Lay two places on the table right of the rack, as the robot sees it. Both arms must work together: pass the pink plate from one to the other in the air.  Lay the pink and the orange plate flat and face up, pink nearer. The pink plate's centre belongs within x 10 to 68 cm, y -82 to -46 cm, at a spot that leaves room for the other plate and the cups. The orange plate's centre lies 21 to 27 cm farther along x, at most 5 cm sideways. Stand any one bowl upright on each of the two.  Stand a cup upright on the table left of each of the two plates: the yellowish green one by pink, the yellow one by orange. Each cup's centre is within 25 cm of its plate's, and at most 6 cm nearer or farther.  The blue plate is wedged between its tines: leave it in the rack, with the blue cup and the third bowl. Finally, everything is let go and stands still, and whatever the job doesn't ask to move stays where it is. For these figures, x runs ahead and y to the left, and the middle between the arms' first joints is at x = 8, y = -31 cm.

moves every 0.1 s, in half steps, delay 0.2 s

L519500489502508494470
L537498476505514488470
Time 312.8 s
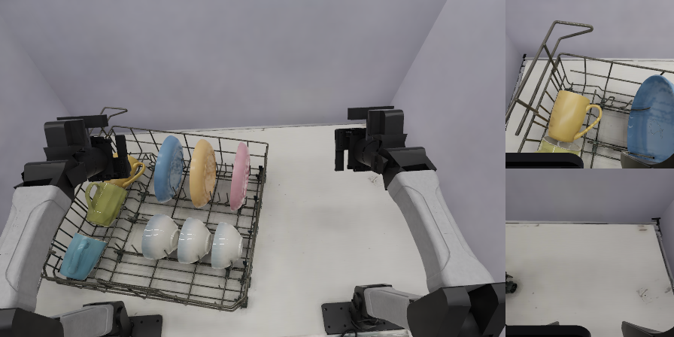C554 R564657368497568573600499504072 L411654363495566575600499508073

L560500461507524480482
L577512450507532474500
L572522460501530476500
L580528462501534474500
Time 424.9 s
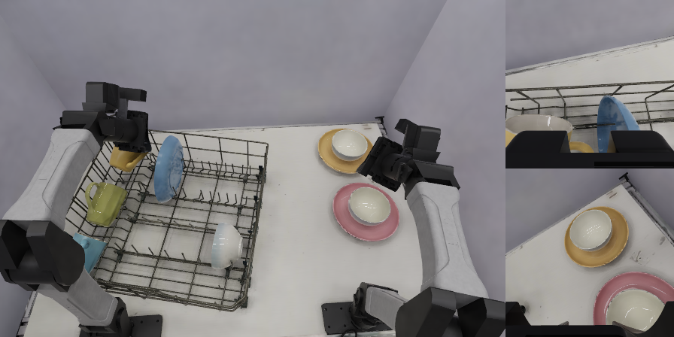C554 R572662363494572569589536470050 L429655382521575562597492477008

R426484528495464518500 L565406476534514508493
R424486530495462518500 L573412484538512508493
R422488530495464520500 L571414492544508506493
R422490528495464520500 L570414500548506505493
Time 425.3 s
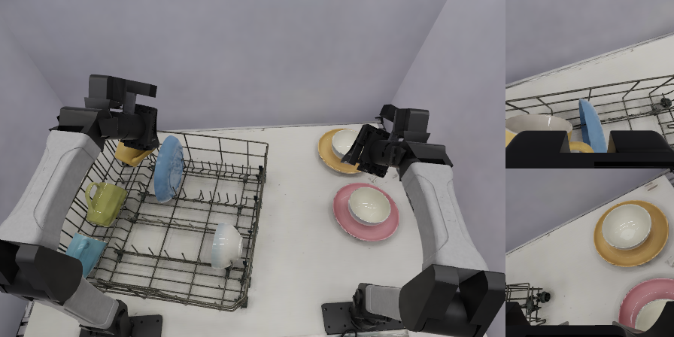C554 R561658369477572566589542485050 L440645376526571565594497466008

R422494526493464520500 L574428506550504501493
R421494524493464518500 L578442508550502497493
R420494526495464518500 L584456509548502495493
R419498522495464520500 L588470505545506490493
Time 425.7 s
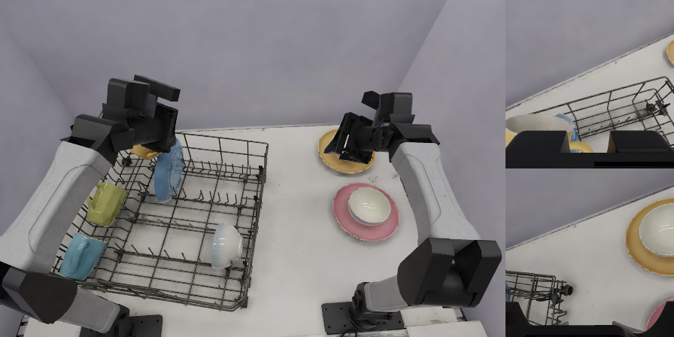C554 R550656375461570560587549499050 L452639373527561575591509460008

R417498520495464520500 L594480501541510484493
R419500518493464520500 L592486497539510482494
R415500515493464520500 L585496493535510482494
R415502511495464520500 L573500490535508482494
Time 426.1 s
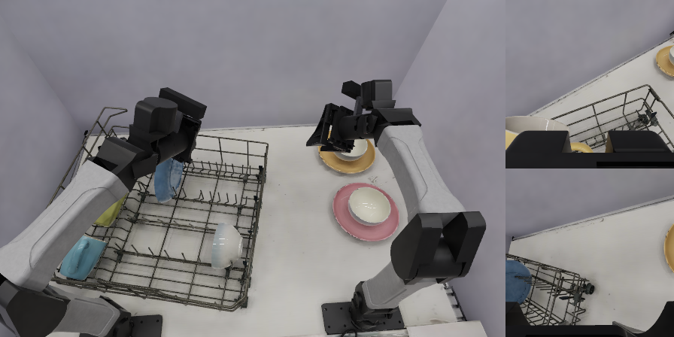C554 R538655380446567551582556513050 L467642370533551579588514454006

R417504510493464520500 L563498491535508482494
R412504505493464520500 L553490491535508480494
R409502507495462522500 L546482493537508480494
R418504502495466520500 L538470496535506480494
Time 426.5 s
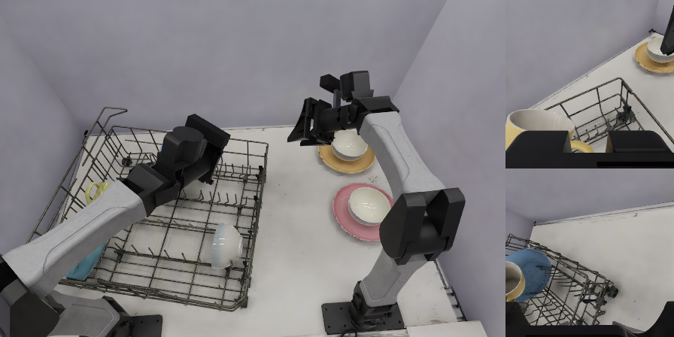C554 R525654383433563540574563526050 L478654365540549578584516447006

R416502495493464522500 L530464500533506482494
R414502493493464522500 L524460501531504482494
R422502492493466520500 L518456503529504482494
R419502484493464522500 L512452505527502483494
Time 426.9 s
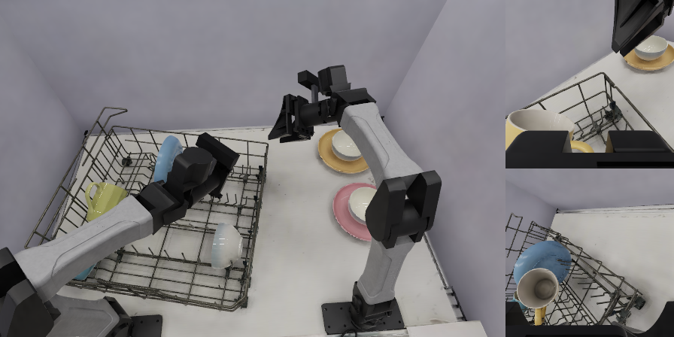C554 R511653385422556527563569537050 L482660362545544578581516444006

R425500480493466522500 L510446509525500485494
R431498480493468520500 L507442510523500485494
R455502486493476514500 L505442510521498485494
R463502486495480514500 L506446508521498487494
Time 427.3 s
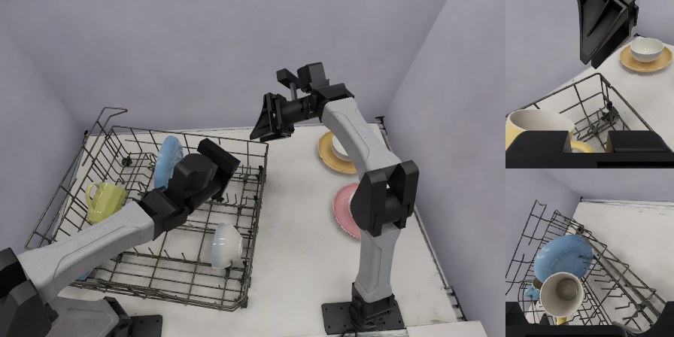C554 R498652383414549513550574545050 L483661361546541579581517444006

R469502484493482512500 L506446508519498487494
R469502484493482512500 L506450508519500487494
R469504488495482512500 L504464508515500491494
R473508486493484510500 L504480506508500494494
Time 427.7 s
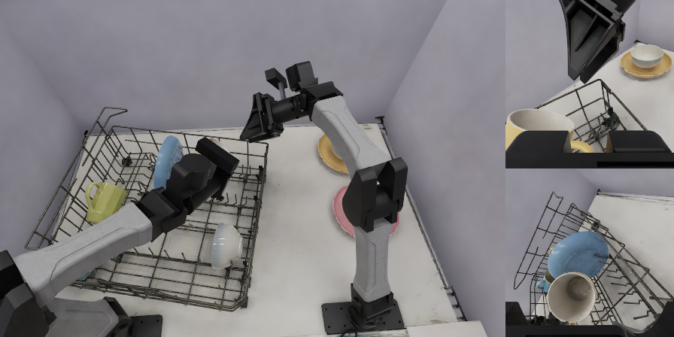C554 R493650382411545506542577549050 L483656362547536581582517445006

R483510489494488508500 L504496504
R486510493494490506500
R486508493496490506500 L502506500
R482508493496490506500 L502508500
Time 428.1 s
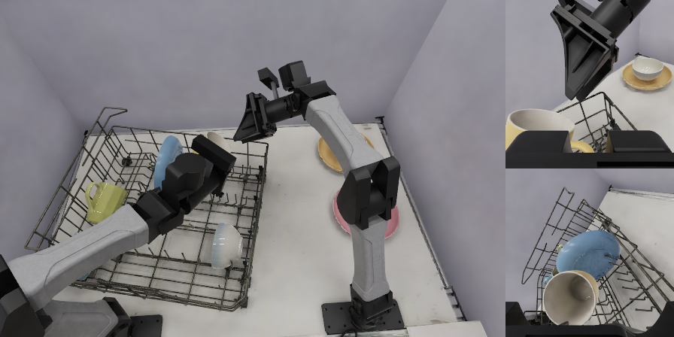C554 R490649380409542501537578550050 L484653363548531582582517446006

R481510489494488508500 L502508500
R484512491494490506500 L500508500
R490512495494492504500 L500506500
R496514498494494504500 L500506500
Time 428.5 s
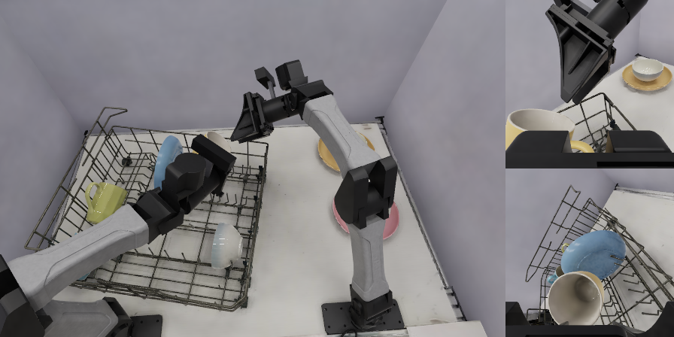C554 R487648379408540498533579552050 L484653363548531582582517446006

R498514500496496504500 L500506500
R498514498494496502500 L502506500
R498516500494496502500 L500506500
R498516500 L500506500
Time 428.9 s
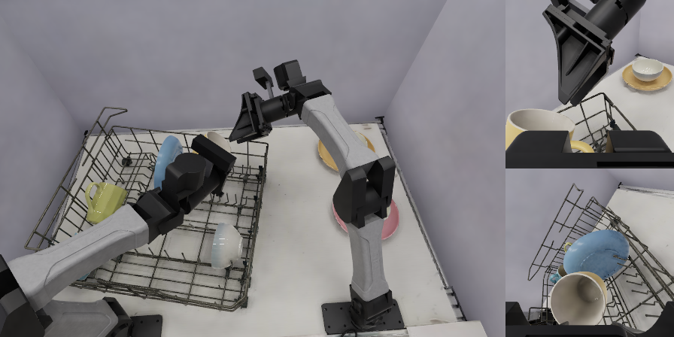C554 R487648379408539497532579552050 L484653363548531582582517446006

R500512500 L500506500
R502504500 L500504500
L500504498
hold
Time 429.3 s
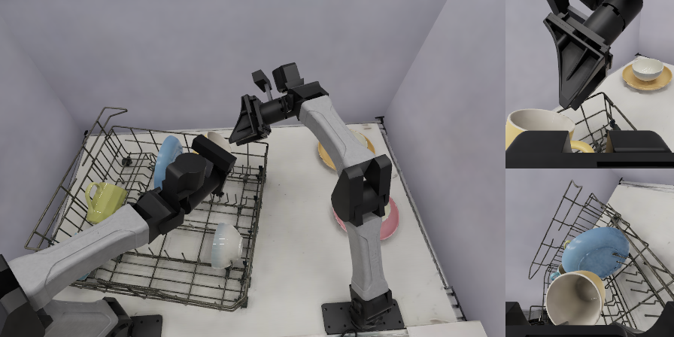C554 R486650379408539495531580551050 L484653363548531582582517446006

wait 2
R502500502506504500500
R502500502510508501500
R506502504518512501500
R508490506526518501500
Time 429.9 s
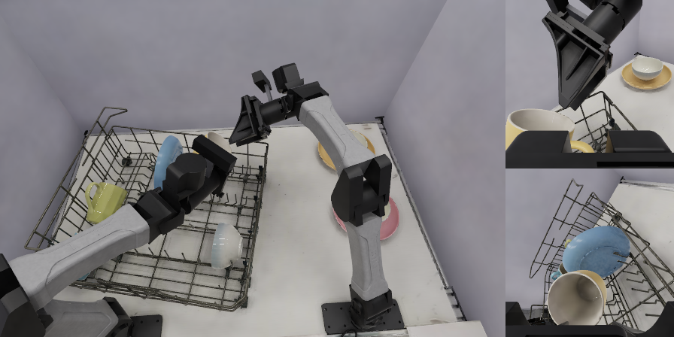C554 R486652378408539494531581550050 L484654363548532582582517445006

R509474513536522502500
R507466518540524502500
R501468524540524504500
R494480528538524504500
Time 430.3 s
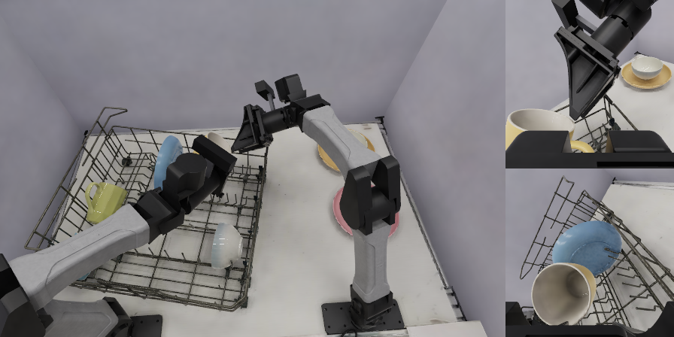C554 R488655377408540502535577553050 L484654363548532582582517445006

R479490527528520502500
R467494524520516501500
R471486520516512503500
R473492517512510503500
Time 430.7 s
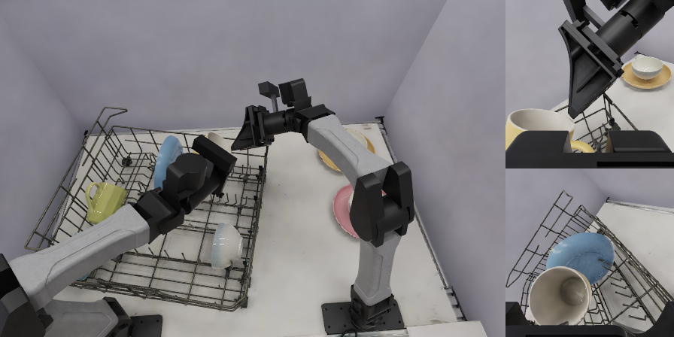C554 R486655379409539513539570560050 L484654363548532582582517445006

R477500517506510500500
R479508517504508500500
R481510513502508500500
R481512515502508500500
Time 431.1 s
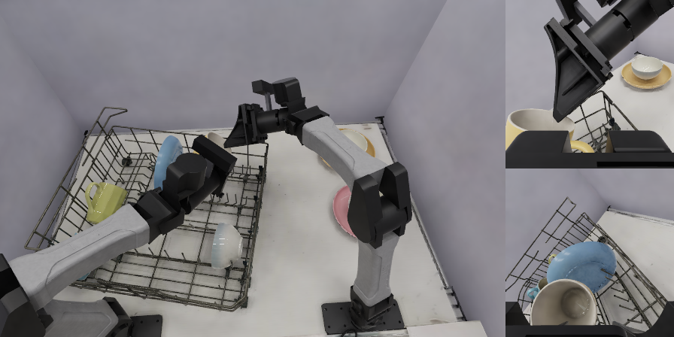C554 R483654380408537516538568562050 L484654363548532582582517445006

R483510515502508500500
R481510515502506498500
R479512515500506498500
R479510515500506500500
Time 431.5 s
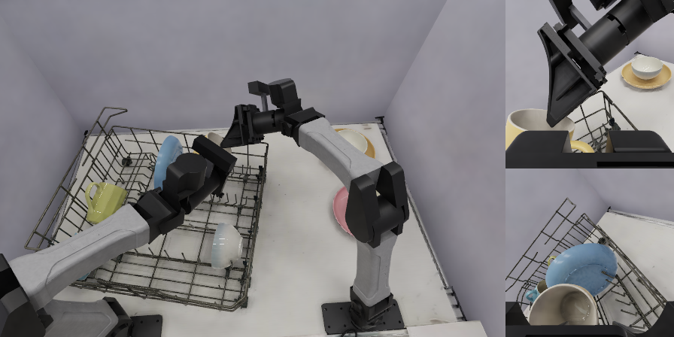C554 R480655381409537516539568562050 L484654363548532582582517445006

R485504513502508500500
R491496514504508500500
R493494516504508500500
R495494514504506500500
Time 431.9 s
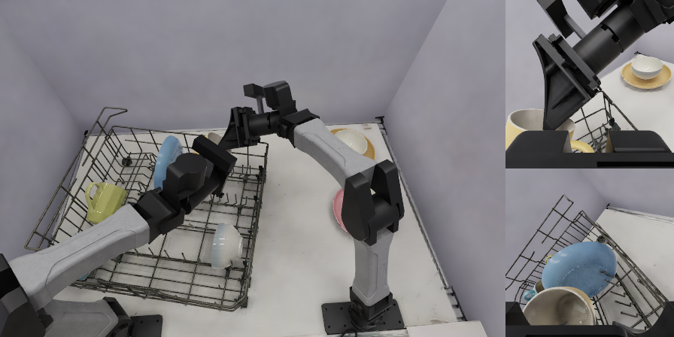C554 R478657381409538516539568561050 L484654363548532582582517445006

R495494512504506502500
R495494512504506502500
R495496510
R498500506
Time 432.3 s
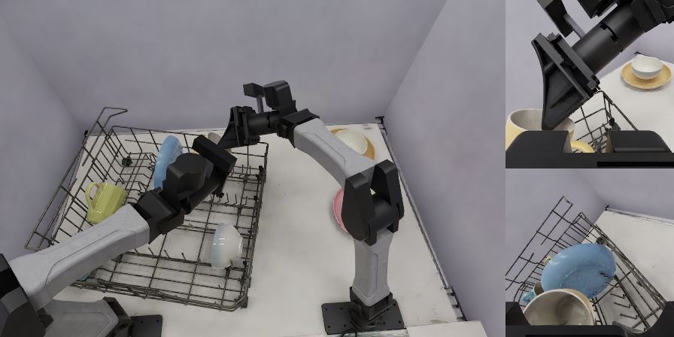C554 R478657382409538517540568562050 L484654363548532582582517445006

hold
hold
R500504498
R502506496
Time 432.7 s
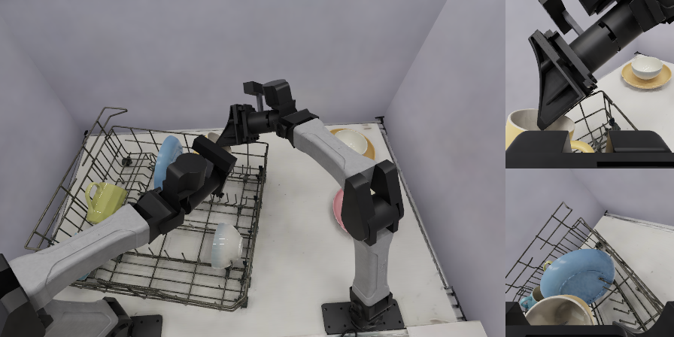C554 R478656383409537520540567562050 L484654363548532582582517445006

R502506496
R502506496
R502504496
hold
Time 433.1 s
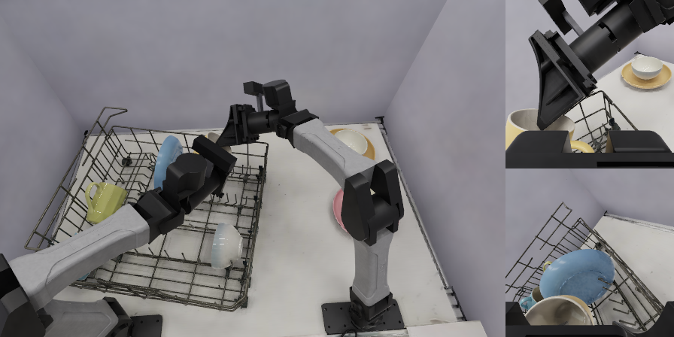C554 R478657383409537520541567562050 L484654363548532582582517445006

hold
hold
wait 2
R500498498500500500460
R500498498500500500460
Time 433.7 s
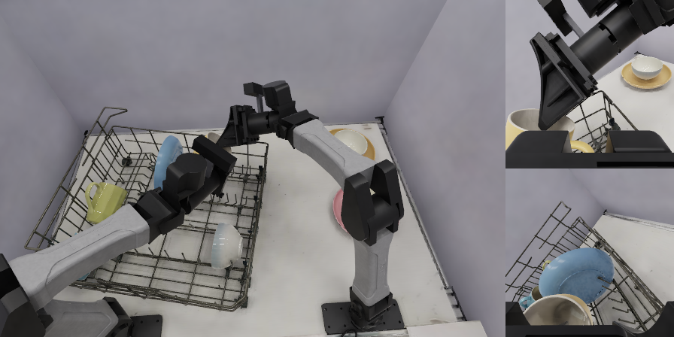C554 R478657383409537519541568561050 L484654363548532582582517445006

R500498498500500500464
R500498498500498500485
hold
hold
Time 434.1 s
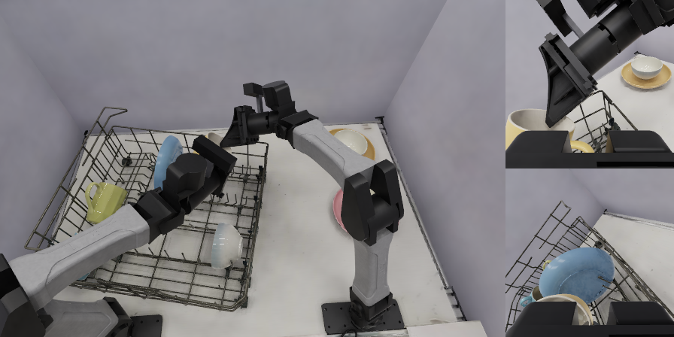C554 R477657382409537519541568561004 L484654362548532582582517445006

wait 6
R500496500
R500496500
R498496500
R498496500
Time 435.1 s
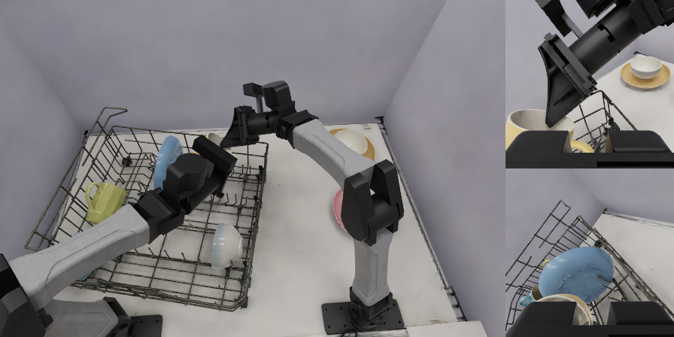C554 R478657382409538519541568561004 L484654362548532582582517445006

R498496500
hold
R498496500
hold
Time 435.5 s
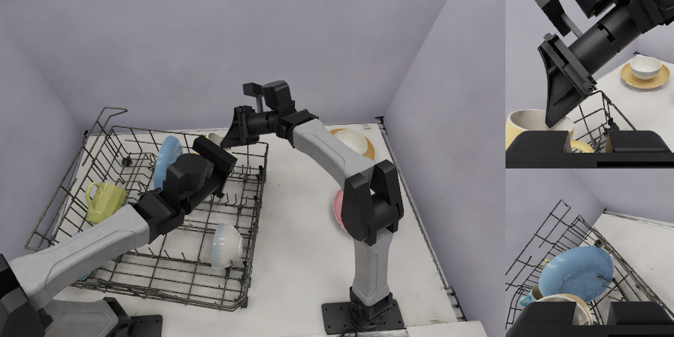C554 R478657382409538519541567561004 L484654362548532582582517445006

L500500502500500500522
L500500502500500500522
L500500502500500500520
R498496502 L500506500
R498496502 L498506500
R498496500 L498506500
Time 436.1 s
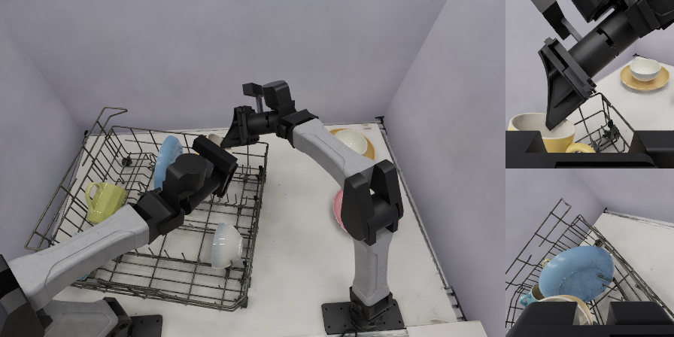C554 R478657382409538518541567562003 L484653362549531582582517445029

R498496500 L500506500
R498496502 L500506500
R498496502 L500506500
R498496502 L493502488
R498496502 L485498477
R498496502 L472492460498498502500
R500496502 L461496446496498504500
R500496504 L439516451491492514500
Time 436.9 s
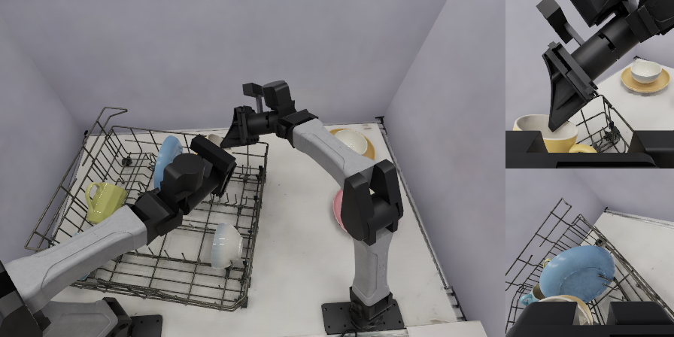C554 R478657382409538518540568561003 L483649361548527583583517446028

R500496504 L426536458487488521500
R513496517504506496498 L414552469482484529500
R526496529504512492497 L403560475482480535500
R538498538505514488497 L395562480482478537500
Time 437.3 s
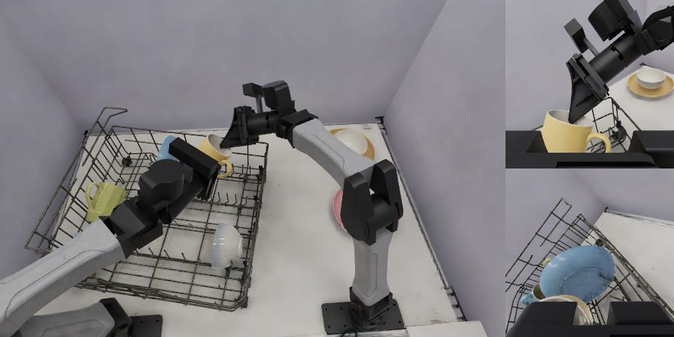C554 R478657382409538518540568561003 L474644356544526586585519451028

R559490549505520482497 L395562482482478537500
R575484554503526476497 L397562482480478537500
R585480553502528472497 L401562483480480537500
R566490534499522476497 L427558482480486529500
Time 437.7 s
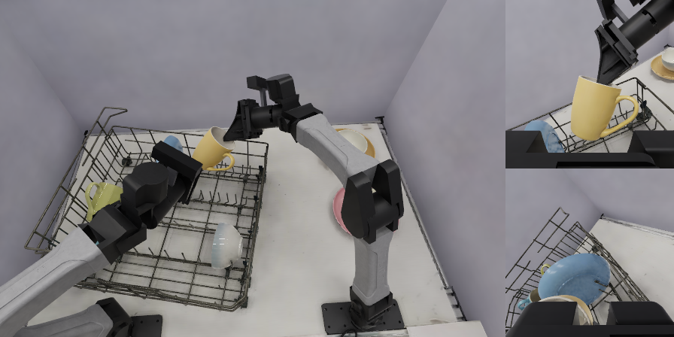C554 R483653388411539525546565561003 L458647355529533590588528462028

R567494522497520476497 L429556482480486529500
R573498514493520474497 L425556484480486529500
R585490515494522472497 L411556485480482531500
R573492514495518476497 L429552484481486527500
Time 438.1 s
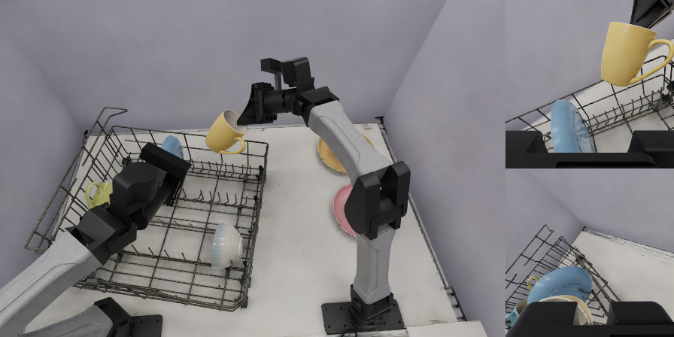C554 R491646394417545534556560557003 L447649355516538591588536469028

R581494512495520474497 L431550486481488527500
R586502507494520472497 L429552488479488527500
R596502503492522468497 L414554489478482529500
R580508500494520472497 L435548486479488523500
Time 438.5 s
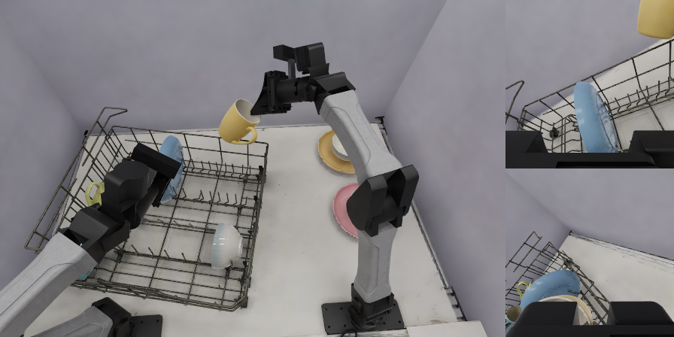C554 R501640397424550542565554553003 L435652355503542591587544477028

R588516503494520470498 L435548486479488523500
R594528501492520466497 L429550488477486523500
R606526502492522464497 L412554489475482525500
R611538514494522462497 L409554487473482527500
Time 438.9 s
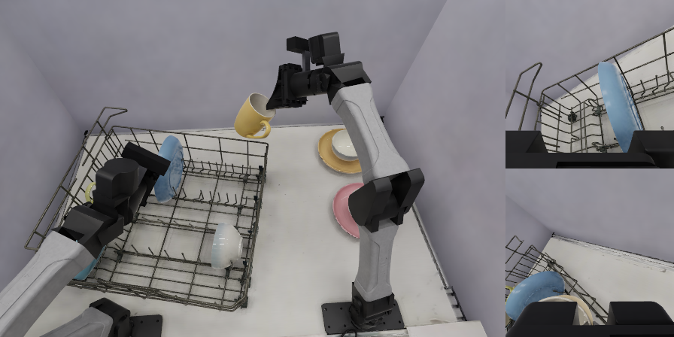C554 R512638399433557548575548546003 L424654356490545589585550484028

R609554518494522460497 L411554483471482526500
R601570522492518458497 L413554481471482524500
R573564514492512466497 L441548483475490519500
R565572516492510468497 L451544479475492517500
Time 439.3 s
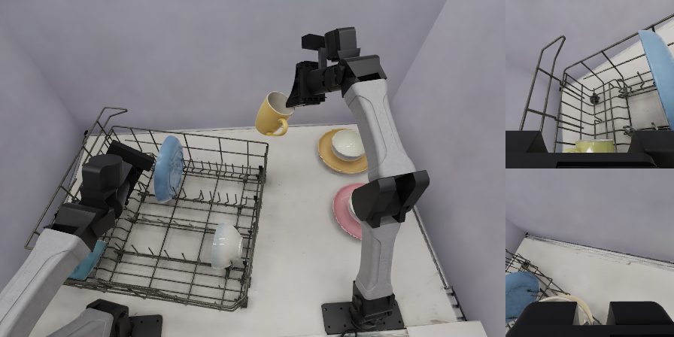C554 R526640403447565555585537538003 L408657356474549583581558492028

R563576521494508470497 L455540478475492515500
R569584528494508468497 L445538475475488515500
R561570525496508472497 L457538476477490511500
R558576531498506472497 L469536476477494509500
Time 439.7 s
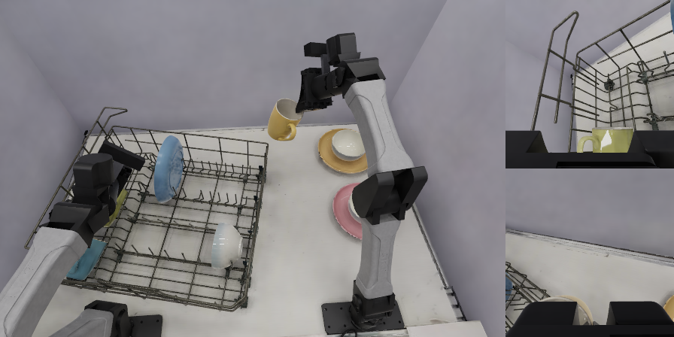C554 R533649405457572554590529534003 L400658354465550579577563495028

R554584531498504472497 L477536479480496507500
R552590533498504472497 L475536477480494507500
R547580527499504476497 L481534479480496507500
R545574524499504478497 L491536481480498505500
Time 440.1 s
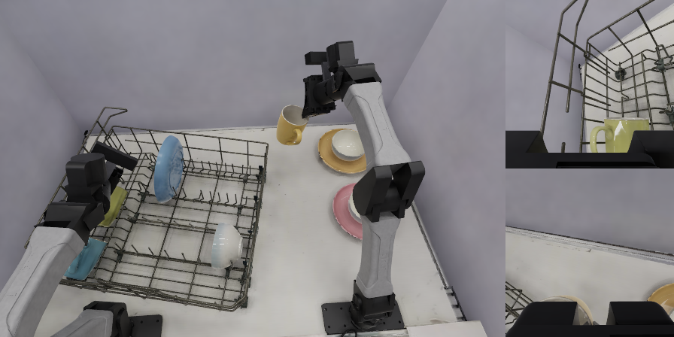C554 R538659409464576554593521531003 L394658353459551576575566497028

R543562518501502478497 L497536484482500503500
R539552520503500480497 L499536486482500501500
R537550516501500482497 L499534488484500501500
R535548512499502482497 L501534488484502501500
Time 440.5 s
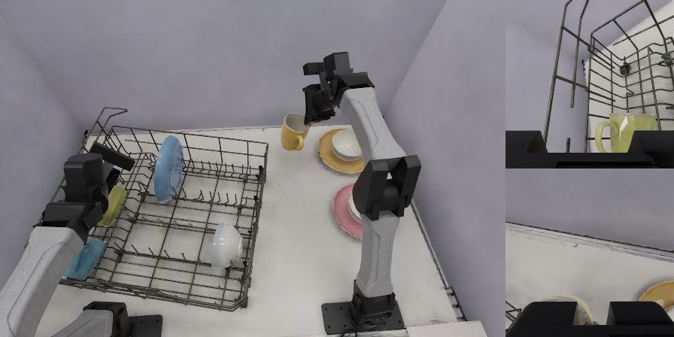C554 R541668412469578554594517530003 L393658352457551575574567497028

R532540508499502484497 L501530488486502501500
R530538504497502484497 L501522490490500499500
R528538502497500486497 L500512496
R528540500497500486497
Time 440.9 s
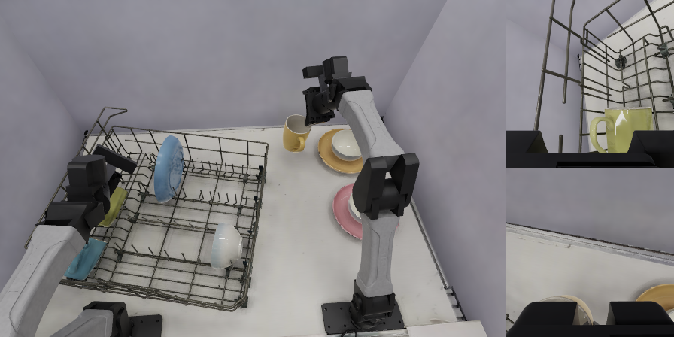C554 R543671414471579555594514530003 L393662350457556571574567492028

R530544500497500486497
R530544498495502484497
R530536500497502486497
R528528500497502486497
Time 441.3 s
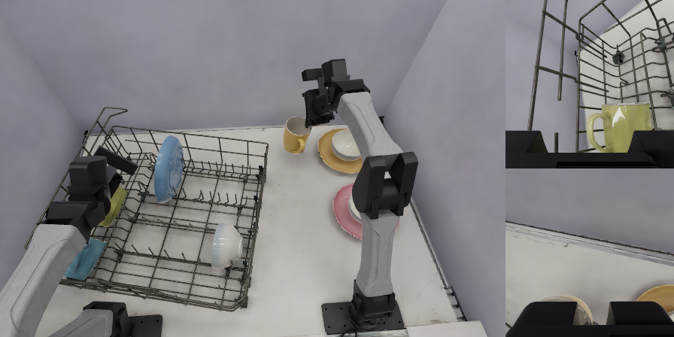C554 R543674414472579554594513530003 L393663350457556571574567491028

R526526497497500488497
R526524495497500488497
R526524495497500488497
R526524495497500488497
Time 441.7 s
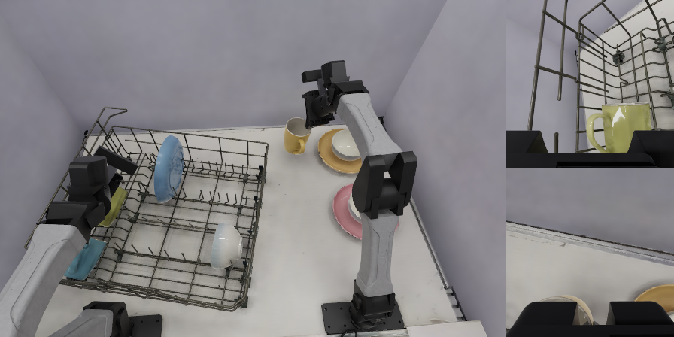C554 R544675415473579555595512530003 L393663350457556571574567491028

R522520493497502490497
R514514495496502492497
R506506498
hold
